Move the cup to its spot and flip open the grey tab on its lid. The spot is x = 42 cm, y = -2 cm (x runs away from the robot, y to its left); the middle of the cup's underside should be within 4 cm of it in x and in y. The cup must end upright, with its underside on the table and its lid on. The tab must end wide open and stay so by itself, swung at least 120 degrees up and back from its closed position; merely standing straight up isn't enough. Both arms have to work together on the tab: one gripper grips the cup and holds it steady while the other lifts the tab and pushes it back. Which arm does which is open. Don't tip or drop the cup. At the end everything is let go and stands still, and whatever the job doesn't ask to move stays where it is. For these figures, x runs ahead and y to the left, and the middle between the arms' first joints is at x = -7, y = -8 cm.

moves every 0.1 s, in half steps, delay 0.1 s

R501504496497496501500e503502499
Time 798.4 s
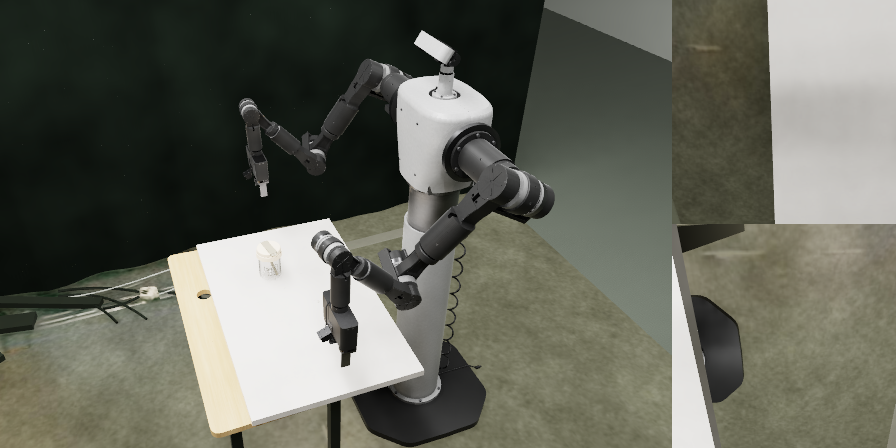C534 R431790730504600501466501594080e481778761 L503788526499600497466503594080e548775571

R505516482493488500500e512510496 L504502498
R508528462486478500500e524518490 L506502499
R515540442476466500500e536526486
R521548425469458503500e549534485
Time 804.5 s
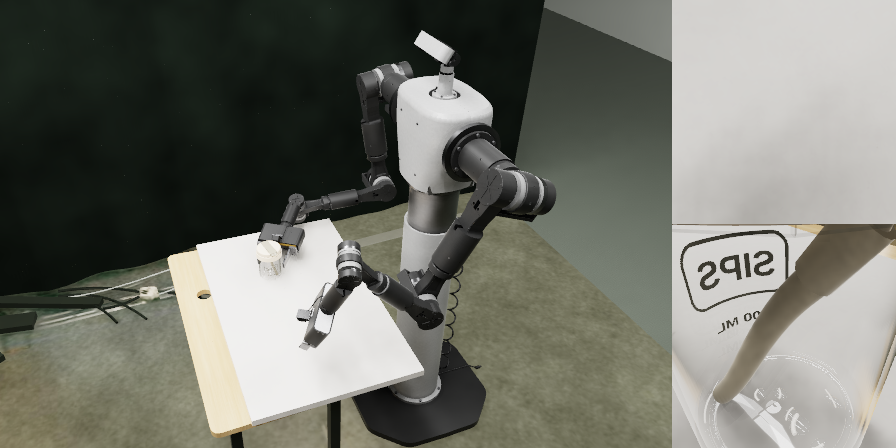C534 R447812649476524406403500524080e545799747 L482792547463588529520478595080e562785563

R498500496 L498500503501502503500
R498500496e494502508 L497502505
R499500494e493502510 L498502503501502503500
R499500494 L498500503e509502487
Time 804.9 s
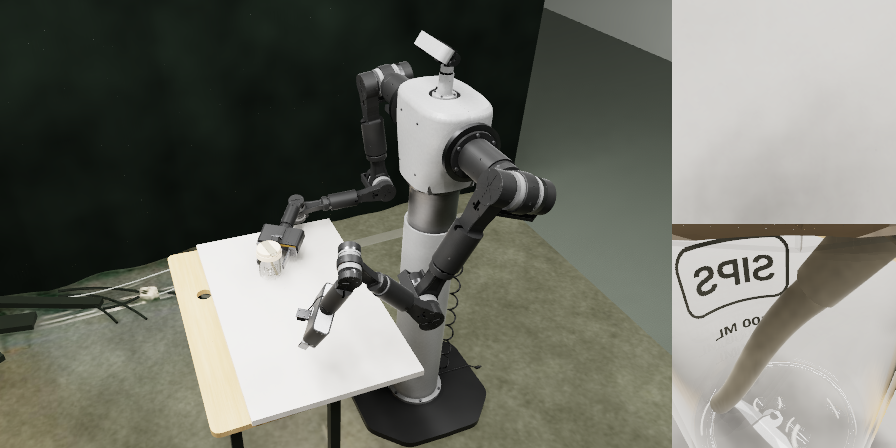C534 R447812648476524406403500524080e545799747 L481792548462588529522478595080e563785562

R499500494 L498500503502502501500e508502484
R498500496 L499502502500504500500
R499500494 L498502503499504502500
R498500496 L498502503
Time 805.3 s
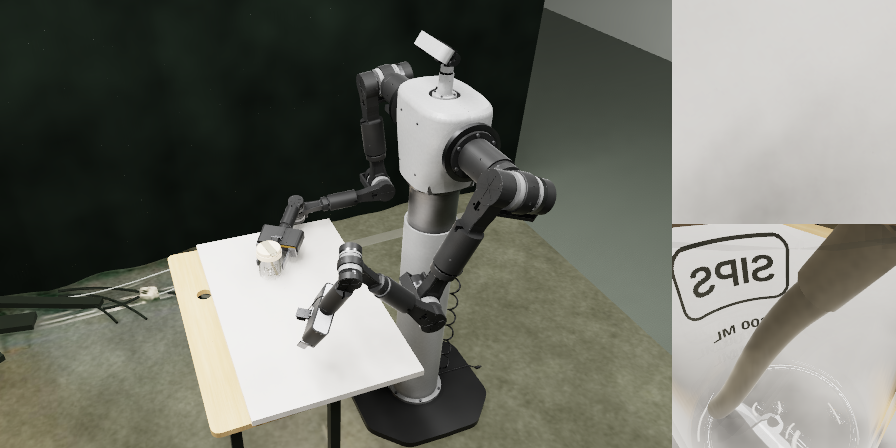C534 R446812647476524406403500524080e544799747 L481792548461587531524477594080e564785561

hold
hold
hold
hold
R500498500501502498460 L499500512504506505460
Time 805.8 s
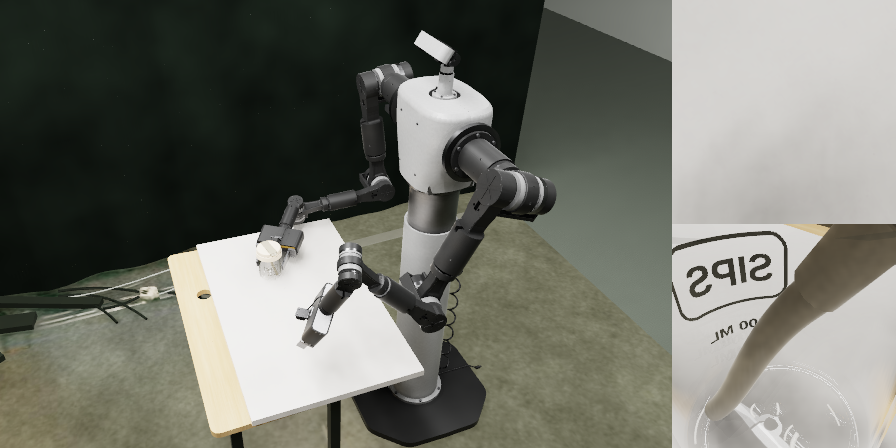C534 R446813647476524406403500524080e544799747 L481792549461587531525478594080e565786561

R500498500501500498460 L498502525507512512460
R501500498500500500460 L498506528507512512460
R500502500500500500460 L498506528507512512460
R503494499500500500460 L498504528507514512465
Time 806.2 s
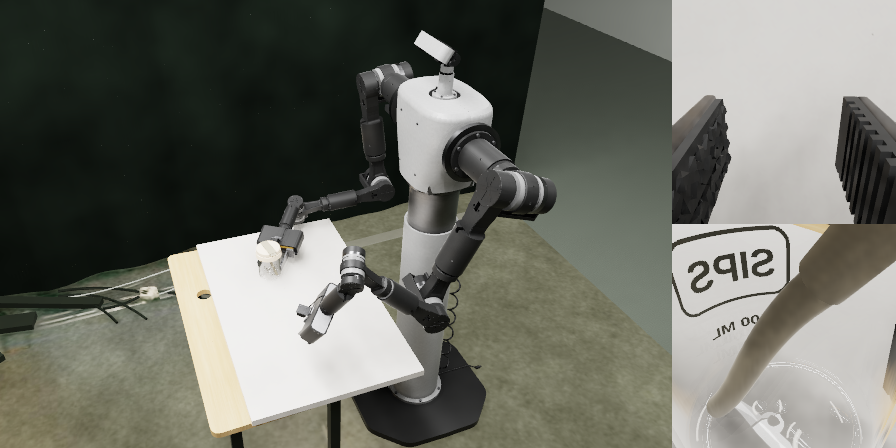C534 R446813647476525406403500525070e544799747 L480793554458583537535477591025e567787562

R502486497 L498506528505514511485
R507482490 L498506525506510509500e521510495
R511482483 L498504521504508508500e520508492
R512482482 L503506514503508507500
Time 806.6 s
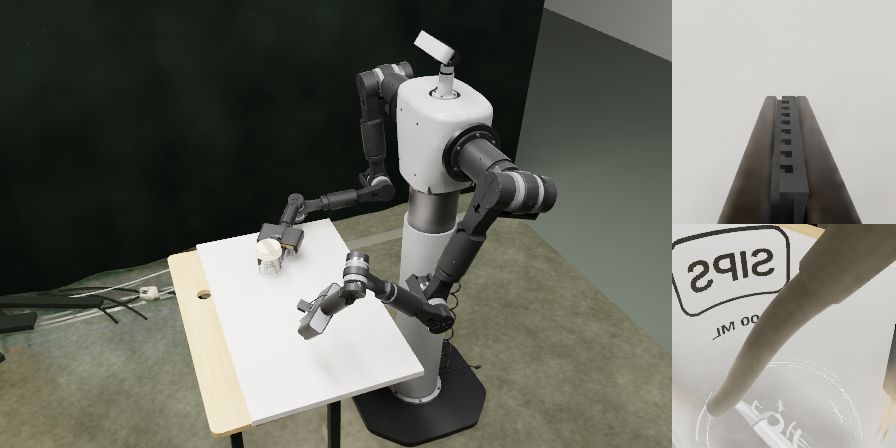C534 R447810646476525406403500525070e544798746 L479793559455577545544476586000e570789563

R513490480500502500490e508500503 L500504522504512508500
R515496478500504500490e512500503 L498504525505514511500
R518500476500504500490 L497506527507512512500
R518500476 L498506528507512512500
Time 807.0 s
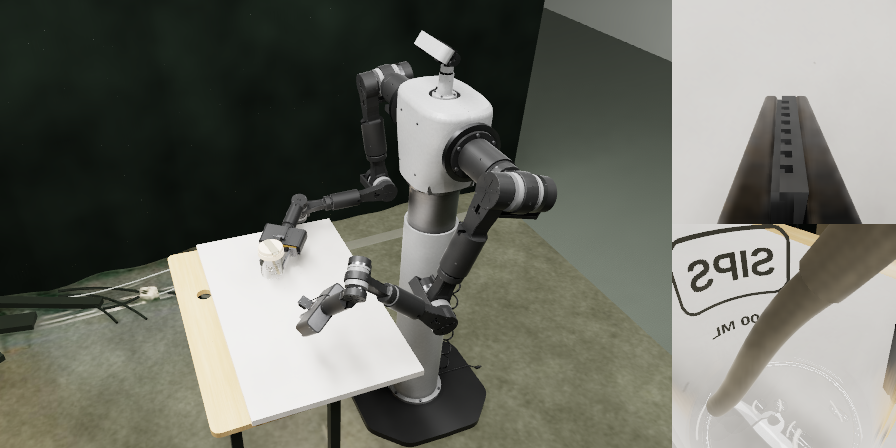C534 R449808641474525407404499527070e546798745 L478794564453572551554477581000e573790563

R520500475500504500490 L500506529507514512500e518508495
R517500475 L498506528508514510500e517506492
R518498476498504499490e509500508 L499508526506512509500
R517498475498504499490e505502513 L498506528505512511500
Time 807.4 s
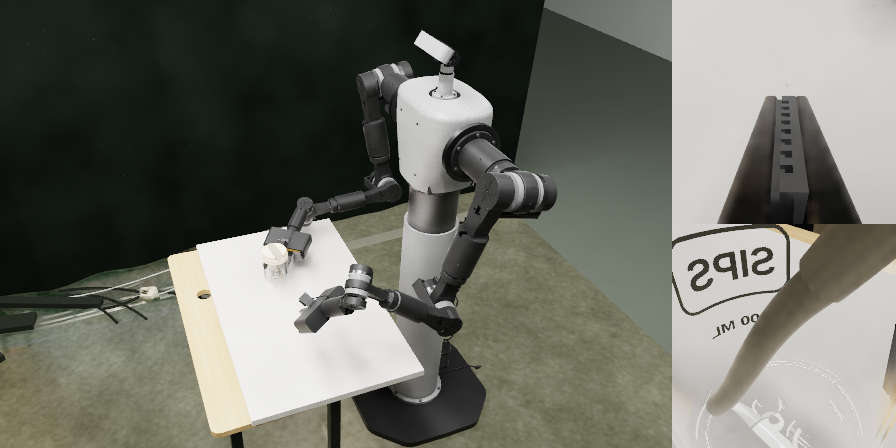C534 R452808636471524407405499530070e550797743 L478794570453565560564478574000e576792564

R520504477503502499490 L498506528505514511500
R518502476501504498490 L498506528507514512500
R517498475500504500490 L498504528507512512500
R518498476498504499490e507500507 L498506528505512511500e513504492
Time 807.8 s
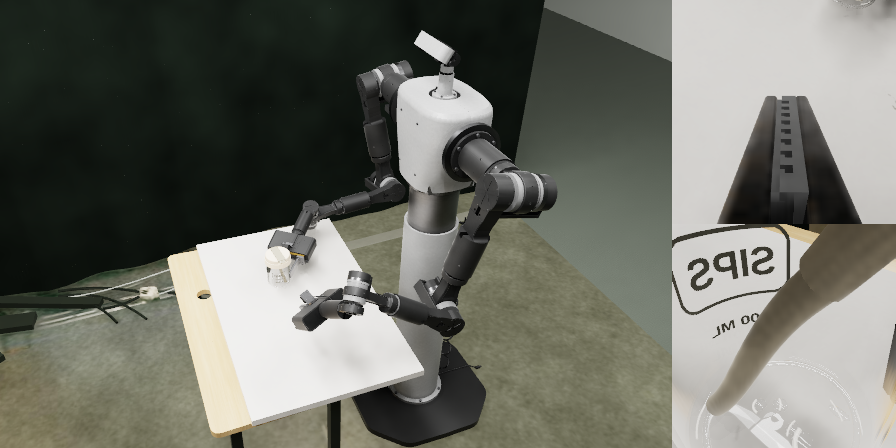C534 R456809632468525408405499532070e552797743 L477795576454559567573482566000e578792564

R518498476498504499490e503502514 L498506528507514512500e512502486
R518502476502502501490 L500508524505514511500
R517502475502504501490 L498506525506512509500
R517500475 L498504528508514510500
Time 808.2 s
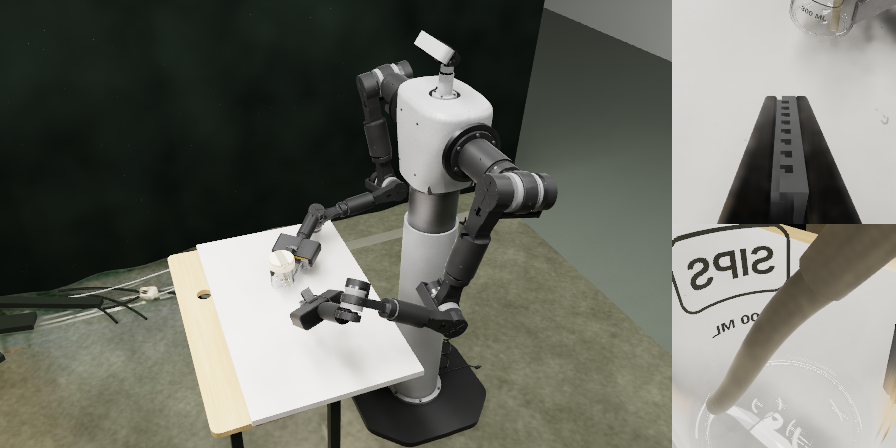C534 R459809627466525410406499535070e554797743 L477796582456551574580486558000e579793564

R518498476498504499490e502500508 L498504528507514512500
R516498477e496502514 L497506527505512511500
R514502486 L499504516504508505500
R509500487500502500490 L498502513504506505500e504500486
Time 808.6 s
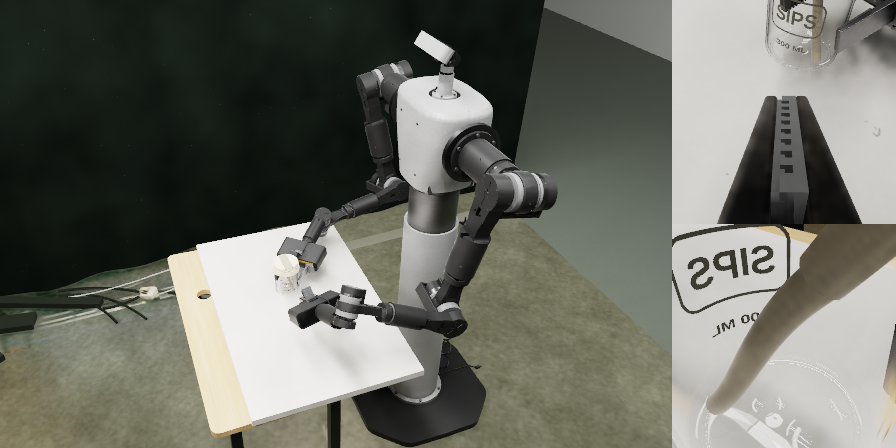C534 R462809623463525410407500538070e556796743 L476797586459545579586490550000e579793564

R510500485500504500490 L498502518503508509500e506500484
R510500485e493502510 L500506517503510507500
R510500485498502499490e486504517 L499504516504508505500
R511502488502502501490 L498502513503506507500
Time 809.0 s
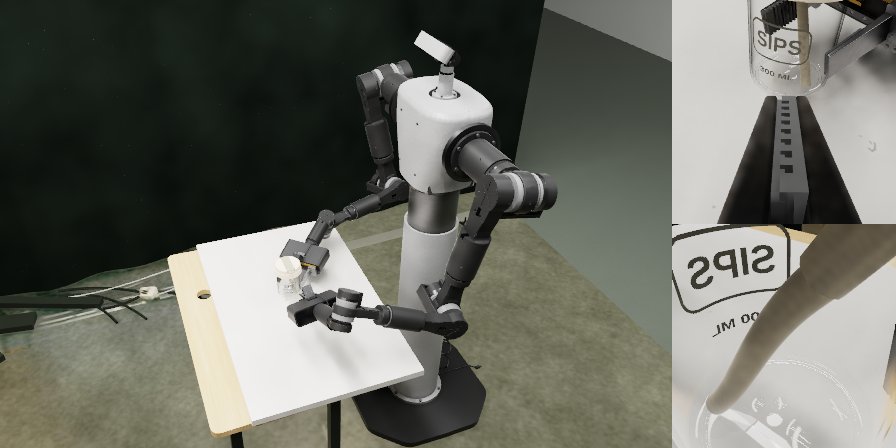C534 R464809620462524411408500540070e557796742 L476797591462540583589493544000e580793562

R511502488 L498502513503506507500
R508500488e493502507 L498502513502506504500
R507502490498502499490e487504513 L499502512502506504500
R506506492 L499500512502506504500e499498487
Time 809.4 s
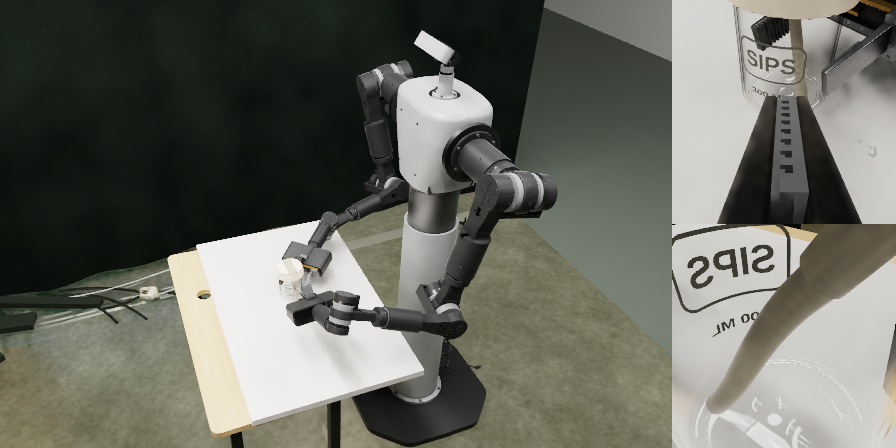C534 R466809617460525412409500541070e556796743 L476798593464538585591497540000e579793562

R506506492 L499502509502506504500e500498486
R504502493500502500490 L500504507502504504500
R503502495 L498502506501504503500
R504502493e488504511 L500500507501504503500
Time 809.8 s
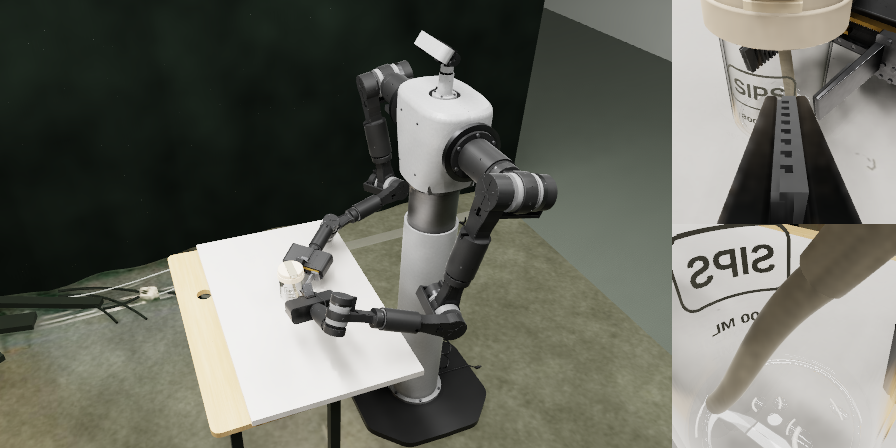C534 R466810616459525412409500542070e555796744 L476798596466535587593499536000e579792561

R503502495e483504515 L499500504
R502504497 L499500504
R501504498 L498500506
R501504498 L497502505e502500489
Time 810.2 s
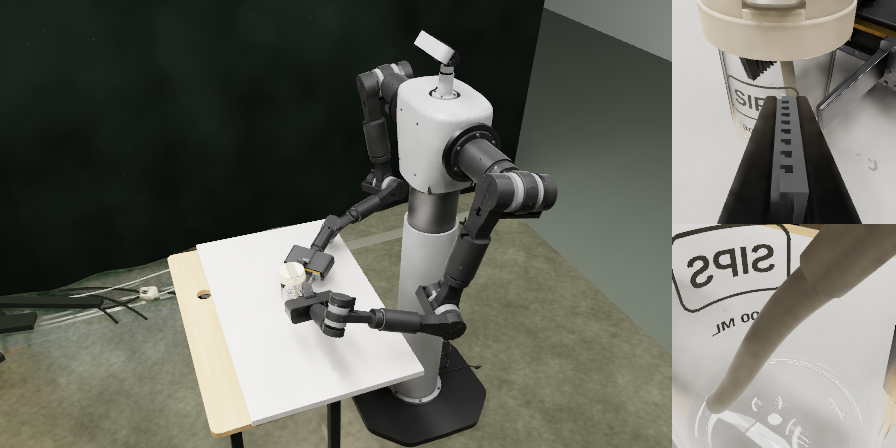C534 R467811615459525412409501542070e554797745 L476798596467534588594500535000e578792561

R501504498 L497502505e503500488
R502502497 L501502503
R502502497 L499500504
R501504498e485504512 L499502504
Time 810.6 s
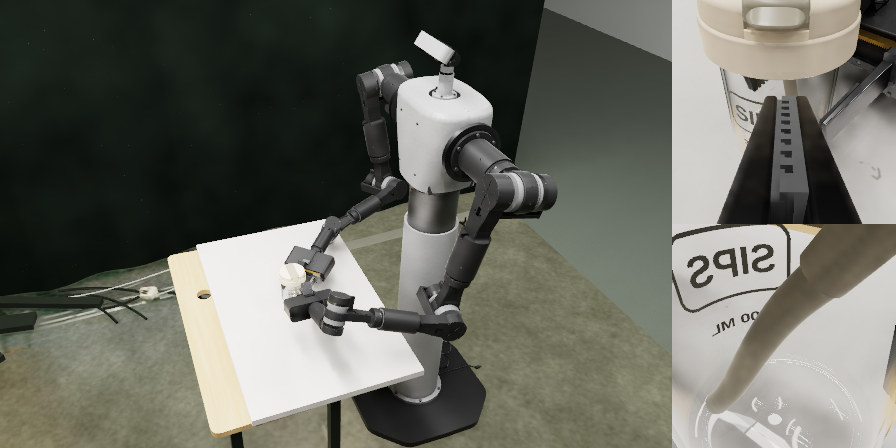C534 R468812615459525412409501542070e553797745 L475798598467534588594500535000e578792560

R501504498500502500490e483504515 L499502504
R501504498 L498500503
R502502497 L497502505
R502502497 L498502506
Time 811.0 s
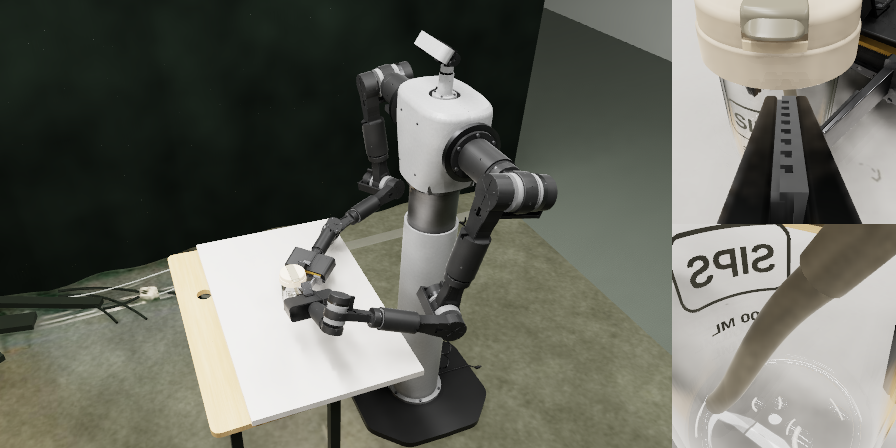C534 R468813614459525412410501543070e551797747 L475798598467534588594500535000e578792560

R501502498 L499500504
Le502500489
Le502500489
hold
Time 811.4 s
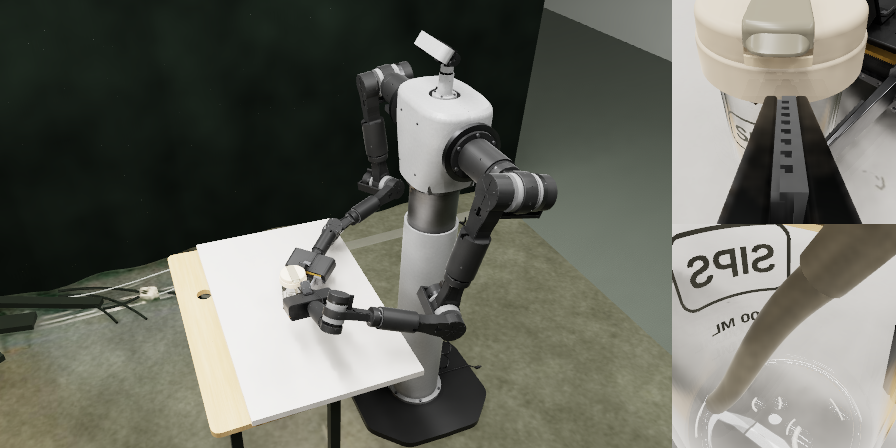C534 R468813614459525412410501543070e551797747 L474798599467534588594500535000e578792560

hold
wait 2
L497508505
L493516507
L491514513
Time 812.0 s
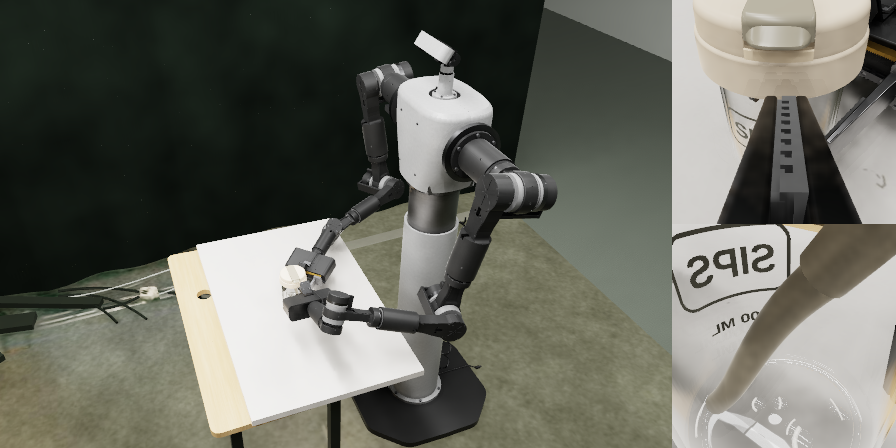C534 R468813614459525412410501543070e551797747 L474799599467534588594500535000e578792560

L492508516
L493500517
L496494514
L498484511
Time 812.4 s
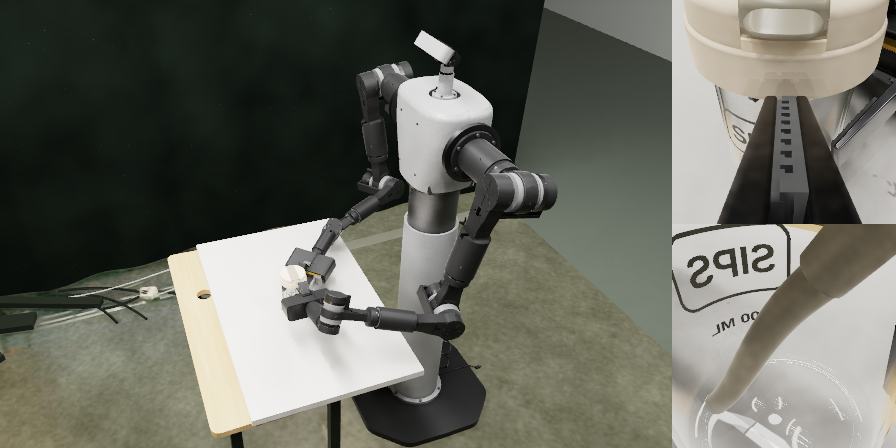C534 R468813614459525412410501543070e551797747 L473801602467534588594500535000e578792561

L497476508e498498489
L496464509e495496487
L497454508
L492446519
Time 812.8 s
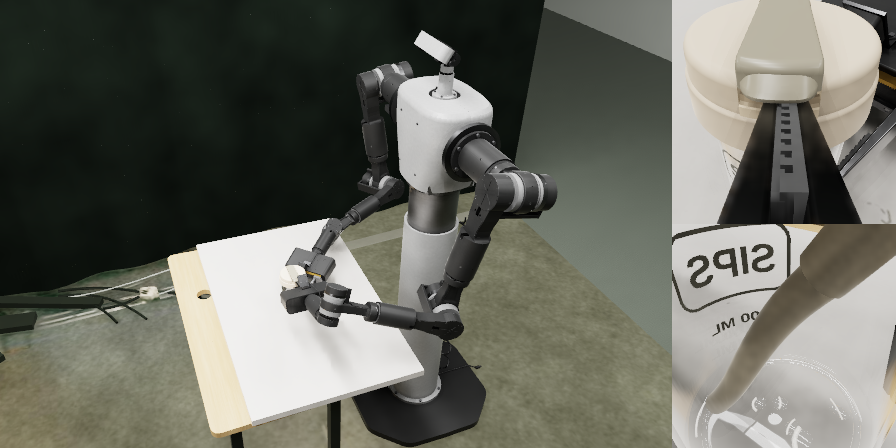C534 R468813614459525412410501543070e551797747 L472795604467534588594499535000e576792561

L488444528
L485450543
L481456553
L486472546
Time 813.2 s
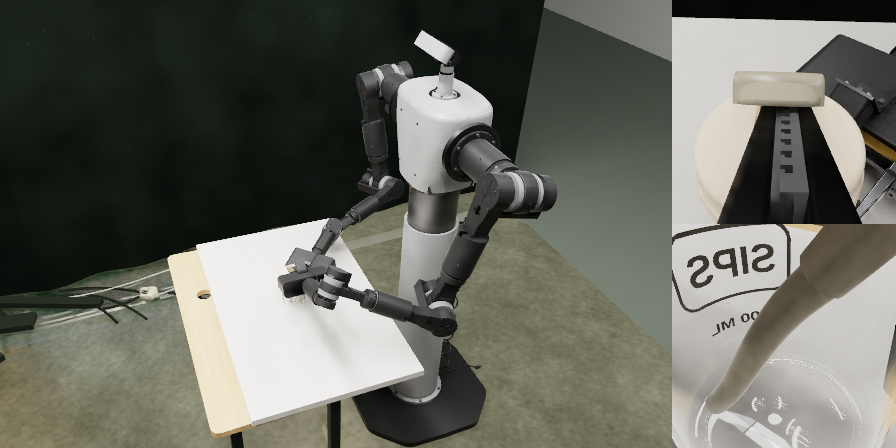C534 R468813614459525412410501543070e551797747 L470786611467535588594499535000e573791562

L489488534e493496493
L490496529e498498484
L492502526
L494500527
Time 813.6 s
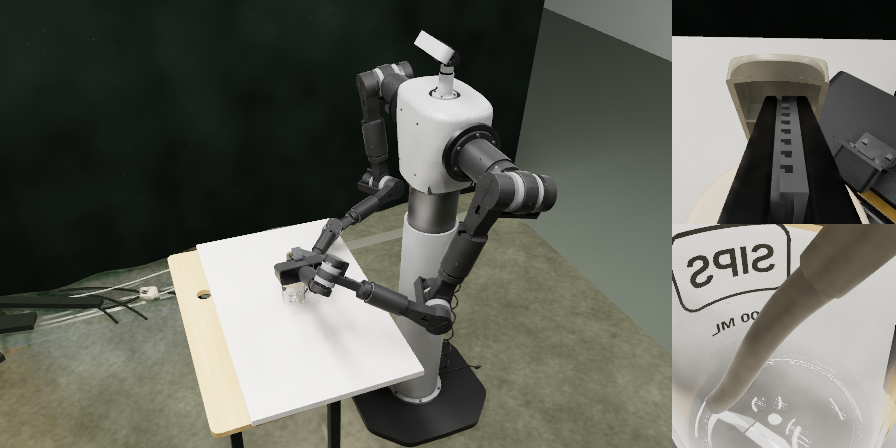C534 R468813614459525412410501543070e551797747 L467783618467534588594500535000e570790564

L493498529
L491496528e495496489
L491498528e494496484
L493506524
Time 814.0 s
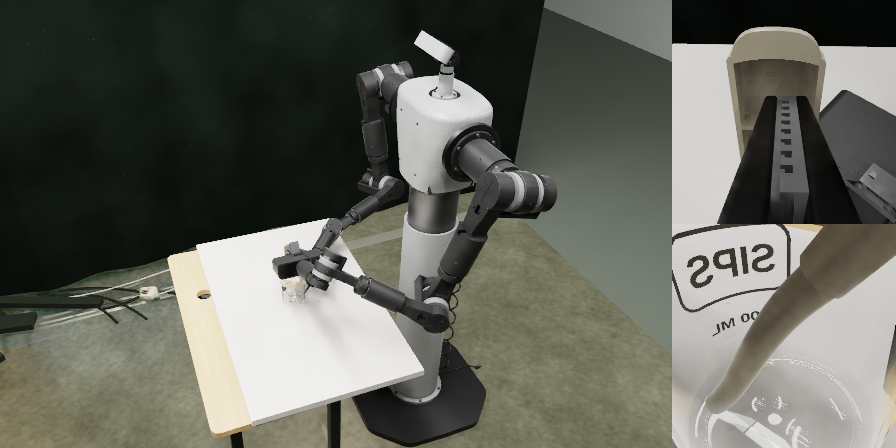C534 R468813614459525412410501543070e551797747 L465782624467534588594500535000e569789565

L492504526
L491502528
L491502528e492496490
L493502529e494494484
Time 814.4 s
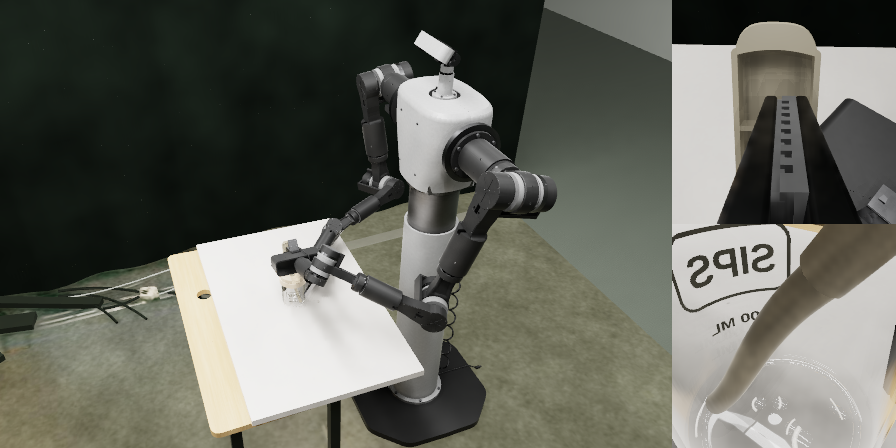C534 R468813614459525412410501543070e551797747 L463783629467534588594500535000e568789565

L492506526
L494502520
L507470483500500500540
L517438453502500501540e496488449
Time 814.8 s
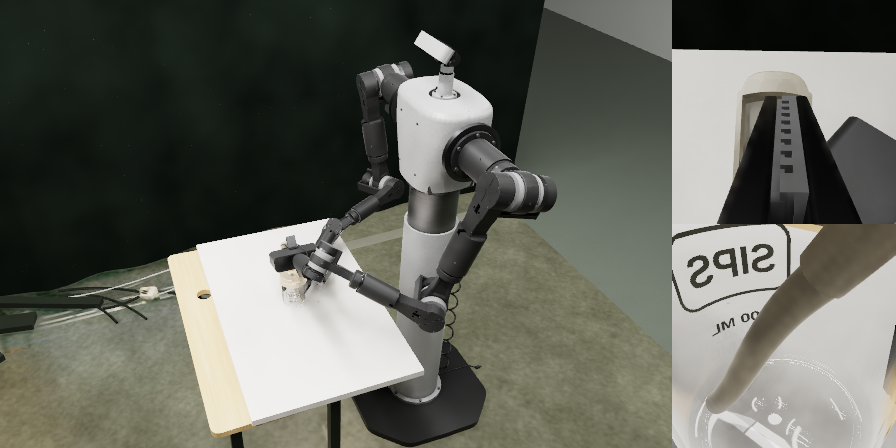C534 R468813614459525412410501543070e551797747 L463783633468534588594499535006e567788563

L521430430501500503540e499484434
L525436413497500501540
L514462444497500501531
L501490481499500502513
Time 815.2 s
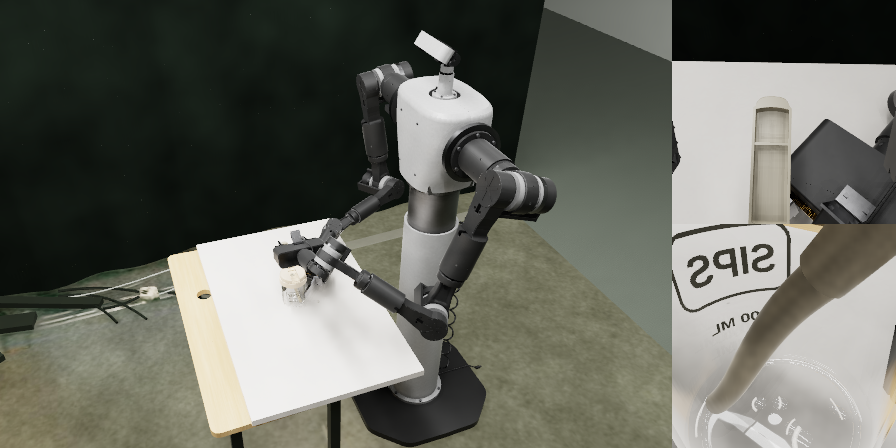C534 R468813614459525412410501543070e551797747 L467770620468534588594499535071e567786554

hold
hold
hold
hold
R500500500500500500514
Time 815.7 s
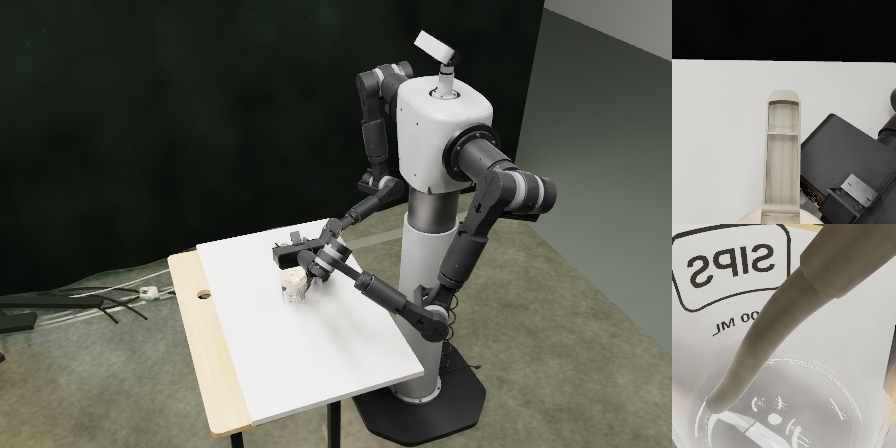C534 R468813614459525412410501543070e551797747 L467769618467534588594500535079e567785552

R500500500500500500510
R500500500500500500507
hold
hold
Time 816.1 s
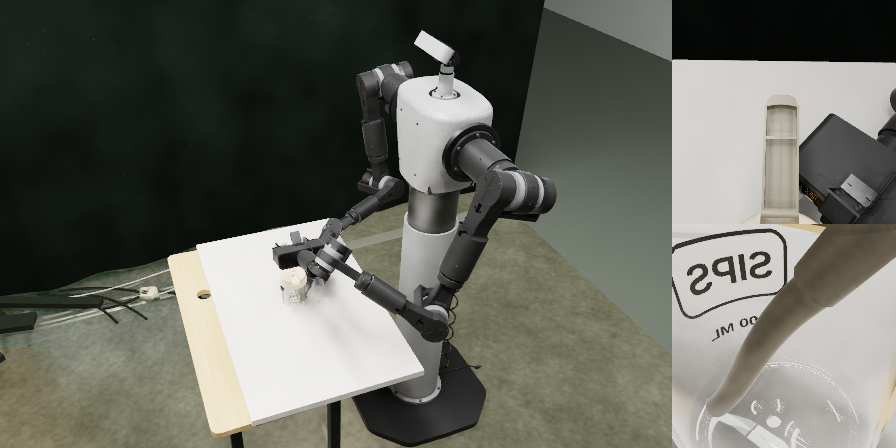C534 R468813614459524412410501543081e551797747 L467769618467534588594500535079e567785552

hold
R505500511
R510500521
R512502525
R523484544
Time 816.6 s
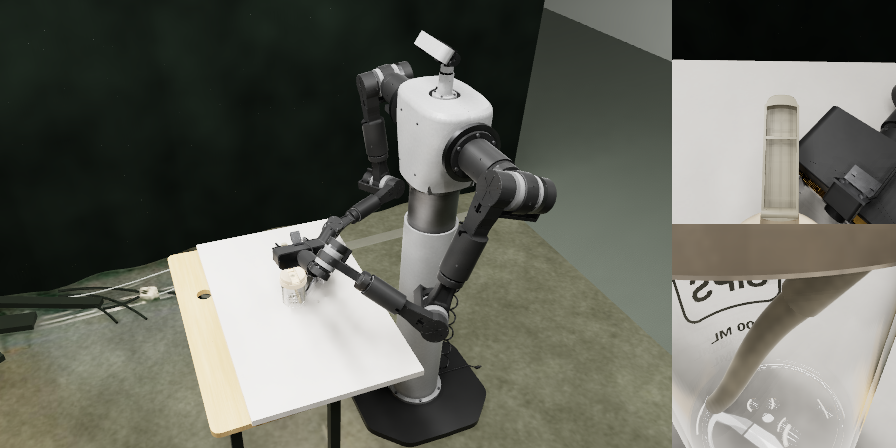C534 R469811616458524412410500543080e553798749 L467769618467534588594500535079e567785552

R530462563
R536450579
R540446584
R525472553
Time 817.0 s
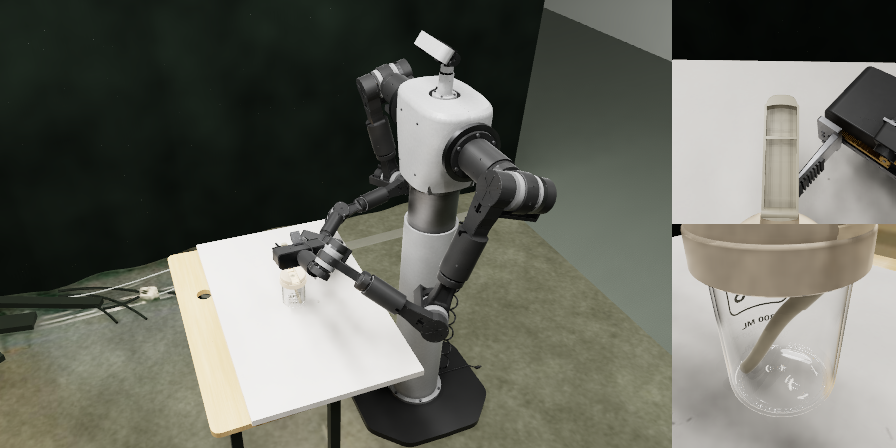C534 R476802629459523412409500542080e562797756 L467769618467534588594500535079e567785552

R508496517
hold
hold
hold
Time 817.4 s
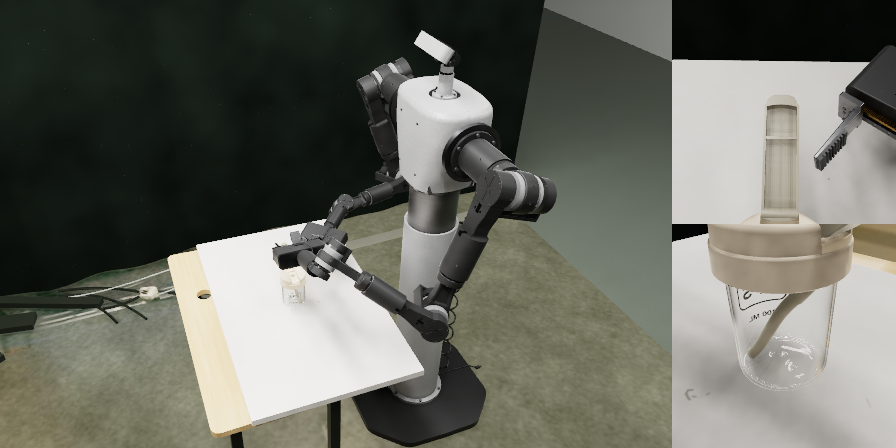C534 R478800633459524412410500543080e567796759 L467769618467534588594500535079e567785552

hold
hold
hold
hold
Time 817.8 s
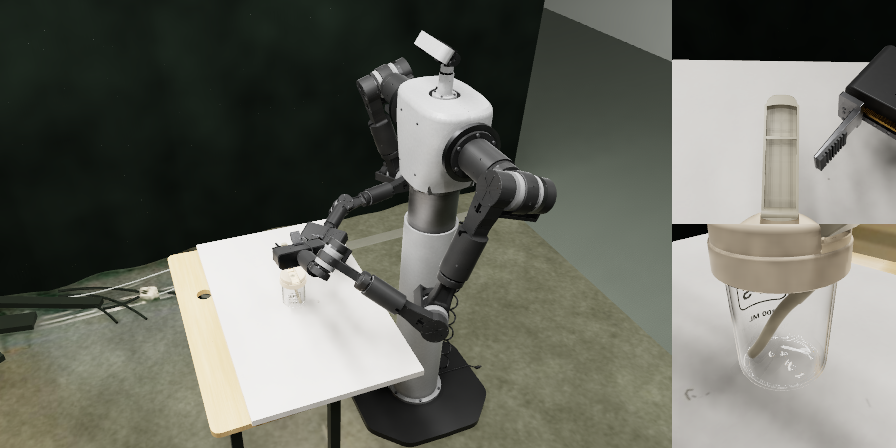C534 R478800633459524412410500543080e567796759 L467769618467534588594500535079e567785552

hold
hold
hold
hold
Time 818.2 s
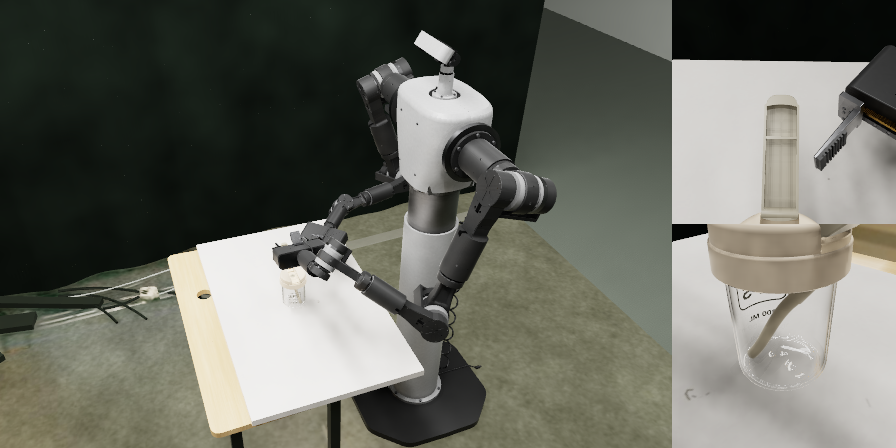C534 R478800633459524412410500543080e567796759 L467769618467534588594500535079e567785552

hold
hold
hold
hold
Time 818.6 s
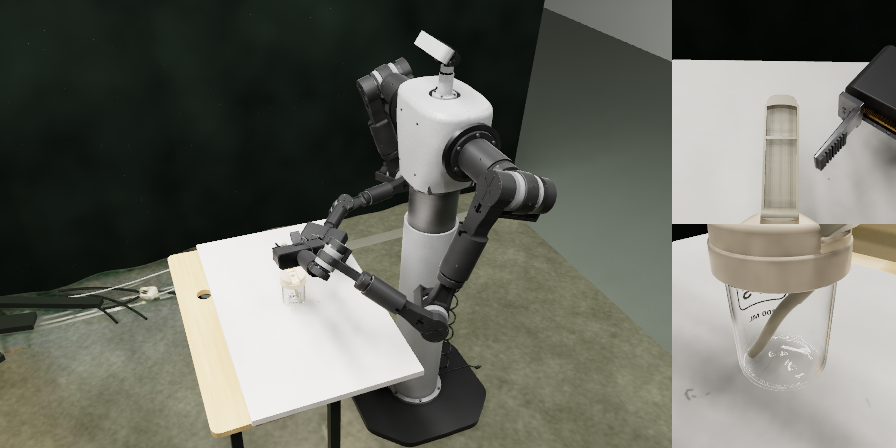C534 R478800633459524412410500543080e567796759 L467769618467534588594500535079e567785552

done
